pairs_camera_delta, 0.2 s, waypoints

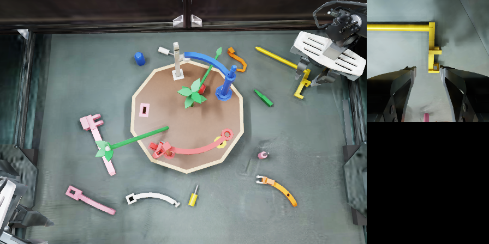R 302 -107 695, -5 32 95, 87 47 -12, 32. L -236 188 480, 47 37 80, 36 -91 21, 24. Camera 718, -1 -22 -98

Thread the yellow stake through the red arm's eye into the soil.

R: position x=+2 y=+4 z=+10 rotation rx=-0.2 ry=+0.6 rz=+0.1 grip=+1 | L: grip=+1
